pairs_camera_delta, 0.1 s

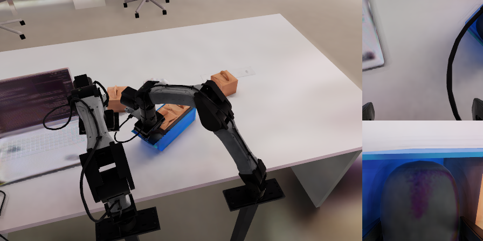R -123 48 1141, -2 56 83, 62 -65 45, 65. L -270 31 976, -4 38 93, 99 -9 8, 81. Camera 938, -1 -69 -73

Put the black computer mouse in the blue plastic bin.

R: position x=-1 y=-3 z=-6 rotation rx=+0.1 ry=-1.5 rz=+1.2 grip=-11 | L: position x=+0 y=+0 z=+0 grip=-1
